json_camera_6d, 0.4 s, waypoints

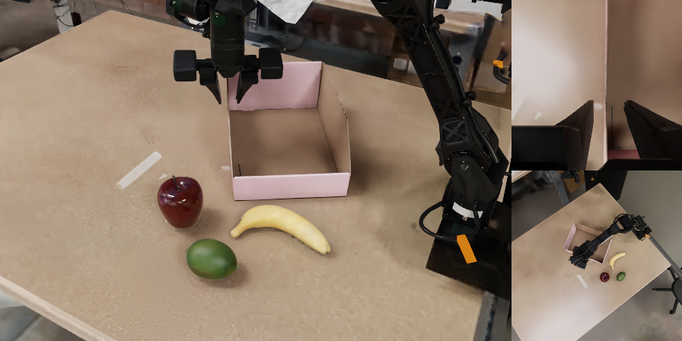R -49 -133 926, -2 66 75, 100 -4 7, 29. Camera 607, 2 -78 -63
{"arm": {"position": [-0.049, -0.133, 0.926], "rotation": [-0.074, -0.749, 0.659, 0.997, -0.041, 0.066], "gripper": 0.029}}

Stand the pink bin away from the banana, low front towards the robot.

{"arm": {"position": [-0.051, -0.103, 0.960], "rotation": [-0.074, -0.749, 0.658, 0.997, -0.040, 0.067], "gripper": 0.022}}
